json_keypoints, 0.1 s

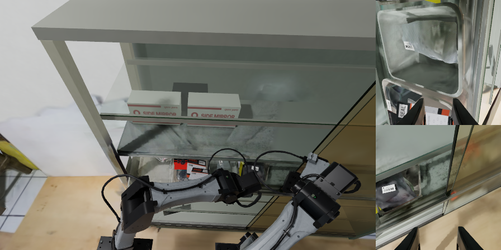R 173 -365 290, 63 -29 -73, -43 -90 -1, 32. L 226 -149 147, 59 -8 -80, -80 1 -60, 23. Camera -123 -14 877, 66 2 -75, 5 -100 1
{"right": {"points": [97.6, -330.3, 376.7, 183.6, -341.4, 289.8, 161.7, -388.0, 289.3]}, "left": {"points": [154.6, -139.6, 243.6, 208.4, -149.2, 134.6, 243.0, -149.5, 160.3]}}

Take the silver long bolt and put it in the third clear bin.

{"done": true}
